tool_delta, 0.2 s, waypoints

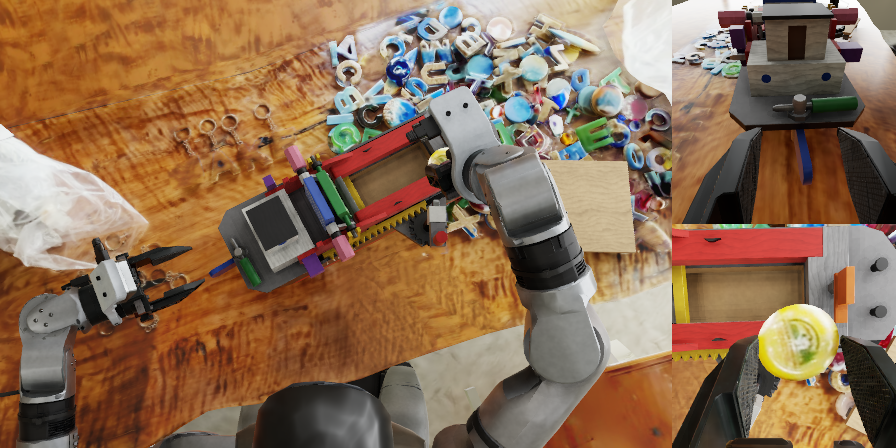R 136 682 233, -16 90 40, 90 -3 43, 44. L -184 741 116, 89 21 41, 41 2 -91, 40. Camera 846, 0 97 23, 100 0 0

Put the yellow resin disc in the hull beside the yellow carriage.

R506491507500495500456 L500500500500500500500
